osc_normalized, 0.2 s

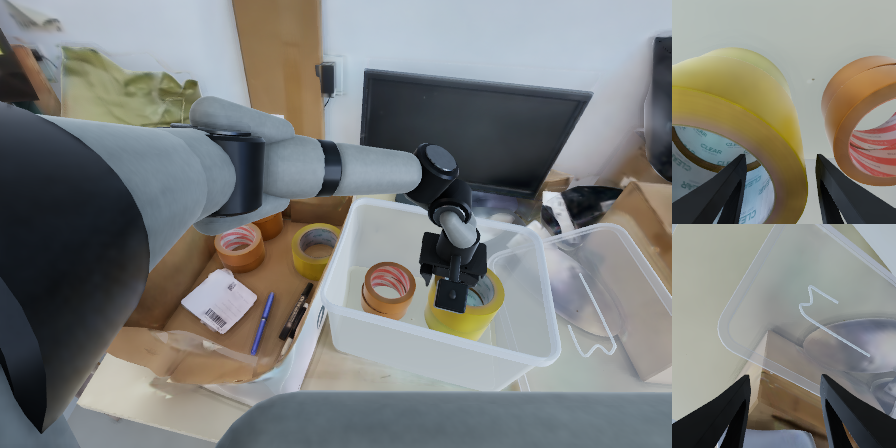R 266 -392 287, 0 0 -100, 89 46 0, 44. L 410 -133 114, 0 0 -100, 28 96 0, 44. Base. Camera 64 58 620, 70 0 -72, 0 -100 0

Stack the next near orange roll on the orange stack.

[0.000, 0.000, 0.000, 0.000, 0.000, 0.000, -0.01, -0.059, -0.026, 0.089, -0.002, 0.031, -0.016, 0.00, 0.000, 0.000, 0.000]
